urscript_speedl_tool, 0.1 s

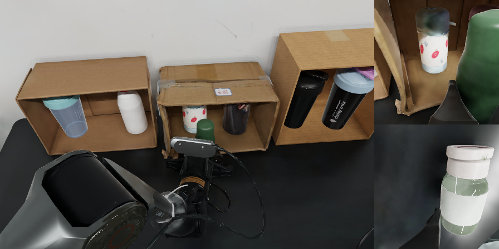R 495 499 283, -11 99 -4, 46 2 -89, 83. L 26 535 422, 19 30 94, 98 -1 -20, 47. Camera 635, -2 73 68, 100 3 0

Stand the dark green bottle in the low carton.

speedl(in_tool([0.000, 0.004, 0.001, 0.00, 0.00, 0.00]), a=5) # right
rq_move(43) # right
speedl(in_tool([0.000, 0.000, 0.000, 0.02, 0.00, 0.04]), a=5) # left
rq_move(176) # left
